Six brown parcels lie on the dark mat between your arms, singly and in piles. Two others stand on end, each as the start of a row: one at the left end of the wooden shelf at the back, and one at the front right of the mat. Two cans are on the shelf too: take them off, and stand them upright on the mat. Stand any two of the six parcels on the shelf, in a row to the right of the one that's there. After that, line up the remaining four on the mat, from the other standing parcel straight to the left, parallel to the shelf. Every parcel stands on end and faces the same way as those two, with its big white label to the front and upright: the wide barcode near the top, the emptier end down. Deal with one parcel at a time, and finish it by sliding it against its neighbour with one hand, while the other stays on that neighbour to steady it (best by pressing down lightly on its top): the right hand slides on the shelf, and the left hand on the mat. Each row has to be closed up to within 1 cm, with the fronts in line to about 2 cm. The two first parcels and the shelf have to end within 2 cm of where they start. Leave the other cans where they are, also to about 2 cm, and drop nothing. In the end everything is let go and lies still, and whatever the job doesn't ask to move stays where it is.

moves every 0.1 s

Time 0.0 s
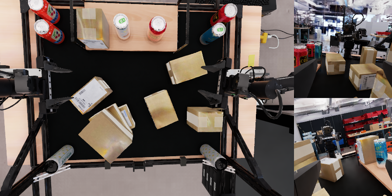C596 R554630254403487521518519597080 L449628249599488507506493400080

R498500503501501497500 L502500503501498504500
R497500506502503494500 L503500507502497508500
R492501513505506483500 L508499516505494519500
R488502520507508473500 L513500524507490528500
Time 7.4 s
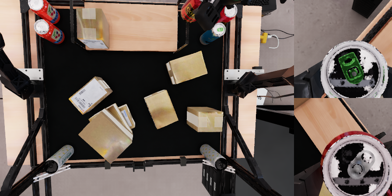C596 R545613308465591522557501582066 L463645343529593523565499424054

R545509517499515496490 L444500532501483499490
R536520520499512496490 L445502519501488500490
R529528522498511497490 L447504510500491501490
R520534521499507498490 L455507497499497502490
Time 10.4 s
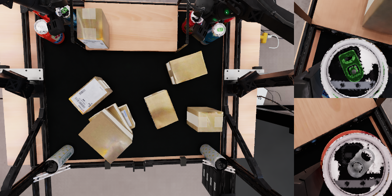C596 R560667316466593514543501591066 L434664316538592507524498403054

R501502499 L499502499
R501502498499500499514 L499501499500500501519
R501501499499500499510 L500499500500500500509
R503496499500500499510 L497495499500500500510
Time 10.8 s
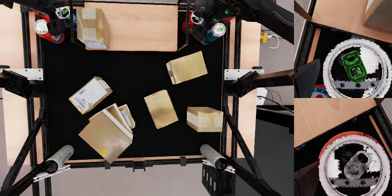C596 R560667316467593514543501590076 L433664316537593507524498403074

R504491498 L495490499500500500507
R507483496 L492482498
R510476495 L490476497
R511475494 L490474496
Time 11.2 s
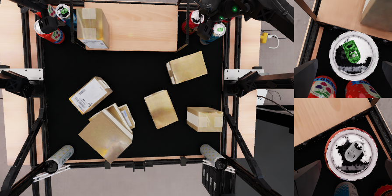C596 R563659315467593515543501590079 L430656315537593507524498403079

R510476495 L490476497
R507482493501494501500 L498474496503502500500
R504486492503487502500 L506470494506503499500
R504488486505479504500 L521464489508505496500
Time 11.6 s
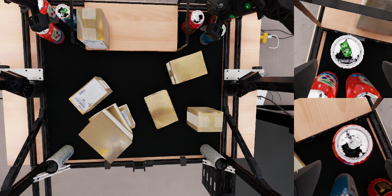C596 R565652313464592513535500594079 L430646314538592510522502402079

R504488481506473505500 L529460486509506493500
R504490477507470506500 L541466483507507491500
R504493475507469506500 L547474482504507489500
R504497475508470506487 L556486479499506488487
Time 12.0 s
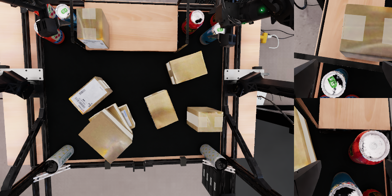C596 R567647304450587504491491599077 L448632307551585514513509401077

R504498474508470507487 L562494478497506488487
R505500477508474506473 L560504477495505490472
R505501479507477506479 L555508478494503492479
R505503483507480505468 L549512477493501493469
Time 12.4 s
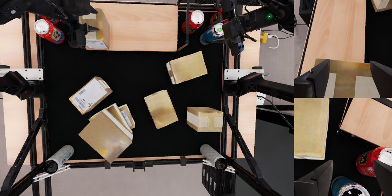C596 R569646296443582495462480590049 L469633300562578507508503400048

R506504484506481505478 L547514476493501494479
R507506484508481505470 L547516474492500494470
R508507483509481505480 L549519472492499494480
R510509482510480506480 L551523468490496494480
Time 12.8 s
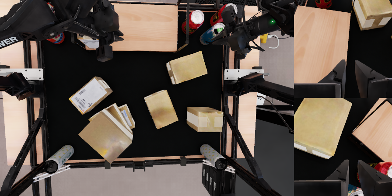C596 R572648289439578487440464571006 L491640288570572499509491401006

R511510482510480506490 L553524466490495494490
R512513483511480505500 L552526463489493493500
R512514483511480505500 L550527461488492493500
R512515484511481505500 L546526460488491492500
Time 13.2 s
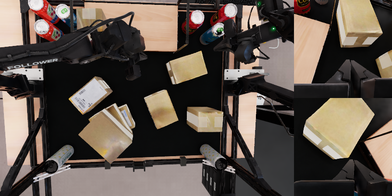C596 R576653282436575481427449545000 L512651273577564497517475405000

R512515484511482505500 L543524461487491491500
R510513486509485504500 L534521466489492492500
R508511488507488503500 L527517470490494493500
R505507492505492502500 L517512481493495495500
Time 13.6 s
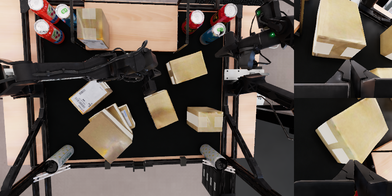C596 R580657278436574478423440523000 L525658260583555496523460411000

R503505495503495501500 L510508488495497497500
R501503497 L504504496498498499500
R501502498 L501503498
L500502500
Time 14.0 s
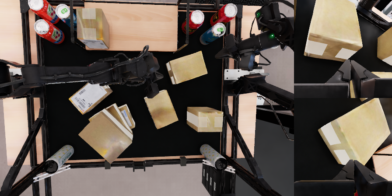C596 R581658277436573478423439520000 L527660258585553497524457413000

hold
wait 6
R501504501503497498500 L501507500499500501500
R502508502506494497500 L502514500497500502500
R502518504510489494500 L505527500495499503500
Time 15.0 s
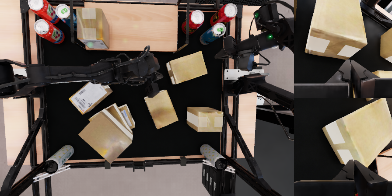C596 R581660277440577477420441513000 L528664258583555497526456414000

R502525506512486492500 L507537500495499503500
R495529501504495499500 L512532504499499501500
R488531495494505507500 L516521506504499499500
R487523493489510508500 L514509507506499497500
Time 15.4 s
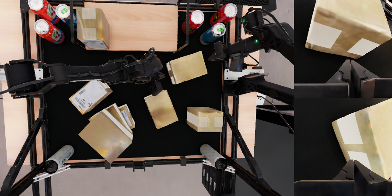C596 R579672276440576477421440508000 L532675260583556498527456415000

R490514494489511506500 L511505505505500498500
R490505494493506503500 L510503504
R488501495497502501500 L512500504
R489499497 L511498504
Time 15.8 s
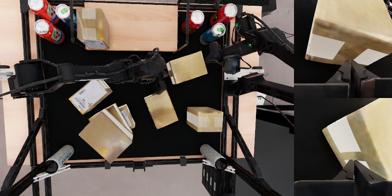C596 R575674274436572475424438519000 L537676261584555500527459413000

R491500498 L509498503
R495499499 L506496502
R497499499 L504496503
R498499499 L503496503
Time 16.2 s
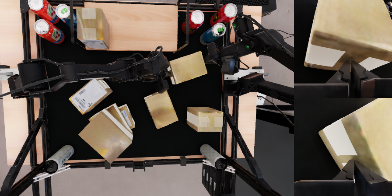C596 R573674274436573476423439519000 L538676262583556499527458413000

R498499499 L502495503
L502495502
R499499499 L502496501
L502497502
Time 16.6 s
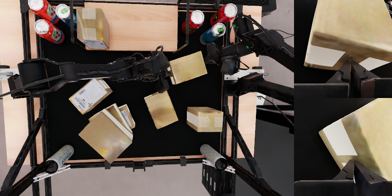C596 R573674274436573476423439519000 L538676262582557498527458413000

L502497502
L502496502
L502496502
R498499500 L501497502
R498499500 L502496502
R499499499 L502497502
L502497501
L502496502
R498498500 L502496502
L501497502
R499492500 L501490502
R499485500 L500483502
R498483500500502502500 L500481501
R497485500500503502500 L500483499
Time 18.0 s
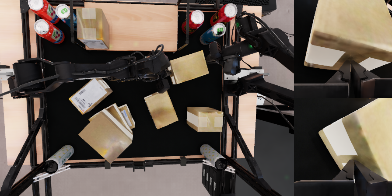C596 R573669274436573477423439520000 L538671262583556499527458413000

R497491500 L500490499
R498496500 L501495500
R499498500 L501497502
R499499500 L501496502
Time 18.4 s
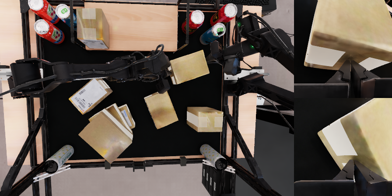C596 R573668274435573478424439522000 L538670262583556499527459413000

L501496501
R498499500 L501497501
R498499500 L502496501
L502496501
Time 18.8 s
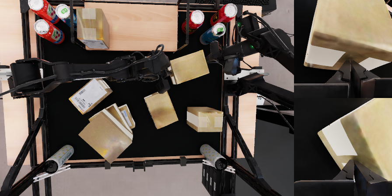C596 R573668274435573478424439521000 L538670262582557499527459413000

L501496502
R499498499 L502496501
L501497501
L502496502
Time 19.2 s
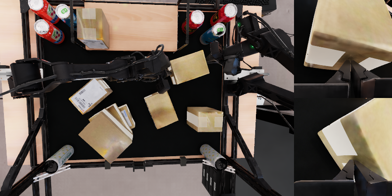C596 R573668274435573478424439522000 L538670262583556499527459413000

R498499500 L502496501
L502496502
R499498500 L501496502
L501496501
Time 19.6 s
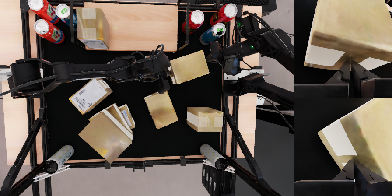C596 R573668274435573478424439522000 L538670262582557499527459413000

R498498500 L501496501
R498499500 L501497502
L501497502
L502496501
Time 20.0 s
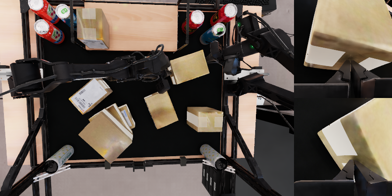C596 R573668274435573478424439522000 L538670262582557499527459413000

L502496501
R494496500499506504500 L498494498500502499500
R490494499498512506500 L496492495500503499500
R487500501498515506500 L495497491500503500500
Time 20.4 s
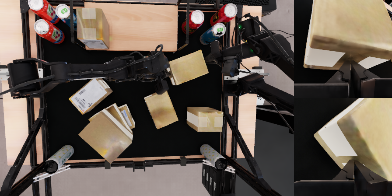C596 R571668274431570484429437530000 L536670260582557496525458413000

R485506503499515504500 L496504490500503501500
R489511503500508502500 L499509495
R496513501 L502510500
R499512499 L503508503
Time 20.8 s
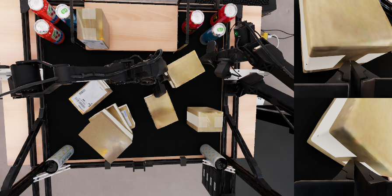C596 R568673275429570493433435537000 L535675257581559493523458412000

R499511498 L502506504
R498504499 L502501504
R499501498 L502498504
R499500498 L502497503
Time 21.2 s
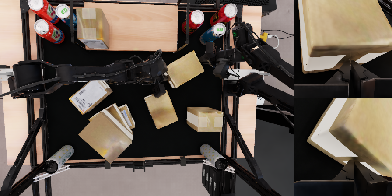C596 R568675275428569493434435537000 L535676257581558493522458412000

R499500497 L502497504
R499500497 L502497504
R499499498 L501498504
R499499498 L501498504
R498499498 L502498504
R499493498 L502492504
R499487497 L501484504
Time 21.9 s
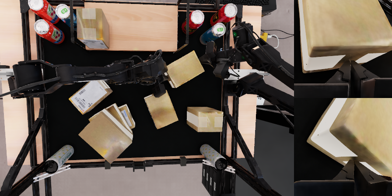C596 R568674275428569493434435537000 L535676257581558493522458412000

R498477498 L501476503
R498471498499500501500 L501468503500498498500
R499476499498501501500 L501474503499498498500
R499484497 L501481503499498498500
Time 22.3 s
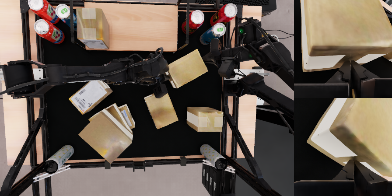C596 R568665275429569492434436539000 L535667257581558493523457413000

R498492498 L501489503
R498496498 L501493503
R499498499 L502496503
R499498499 L502496504
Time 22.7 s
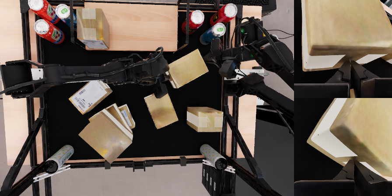C596 R568664274428569492434436540000 L535666256581558493523457413000

R499499499 L502495504
R498499499 L502495503
R498498499 L501497503
R498498499 L501496503
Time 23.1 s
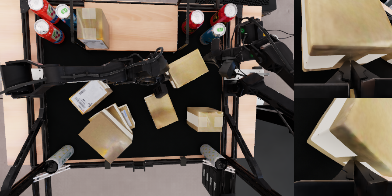C596 R568664275428569492434436539000 L535666256581558493524457413000

R499499499 L502496503
R499499498 L502496504
R499492497497501501500 L501489502498498497500
R499486496495503500500 L500484502497497497500
R497476490487509499500 L496474501489492494500
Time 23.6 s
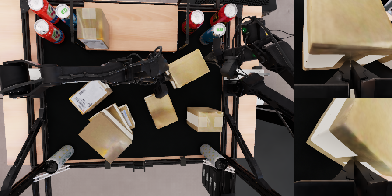C596 R568660273429570491435439545000 L535662256583556493525453416000

R496470484480514497500 L493467498483488491500
R492471482475519497500 L489470498477485491500
R490477482473522497500 L486476499475484492500
R487484484473523497500 L484484502474484493500
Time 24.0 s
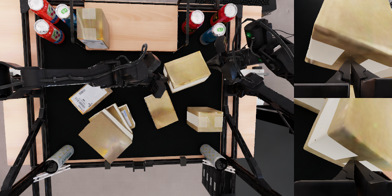C596 R565651267430571488450464578000 L530652255589545496534427441000

R486489486473523497500 L484488503474485494500
R483494488474523498500 L483495505475485496500
R481497490475524498500 L482498506475485497500
R479502493475525498500 L480502509475485499500
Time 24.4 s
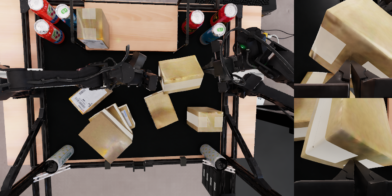C596 R559650262430570488480497598000 L523651256591541502541412477000

R478504494475526499500 L480504511475484500500
R475508496474528500500 L478507512474482501500
R473511498474529501500 L477511514474481501500
R471515502473530502500 L475516515474479502500
